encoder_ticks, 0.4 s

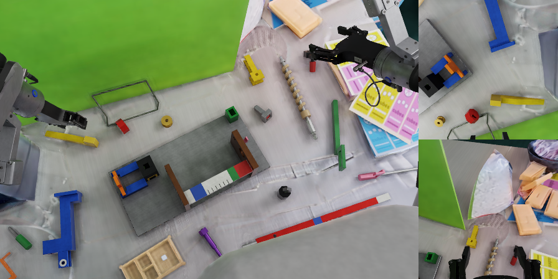R joints -5 14 25 -115 -12 52 50, 470 -320 255, 79 23 -57, 26 -96 -2, 70. L joints -82 39 104 -60 101 -62 23, 506 248 161, 4 -21 -98, 47 87 -16, 42. Camera 117 64 928, 32 -11 -94, -32 -95 0
1991,2207,2331,735,1912,2636,2620,70,1113,2497,3232,1362,3198,1337,2313,42

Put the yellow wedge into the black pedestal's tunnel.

1991,2207,2331,735,1912,2636,2620,70,1123,2397,3324,1448,3169,1361,2280,41
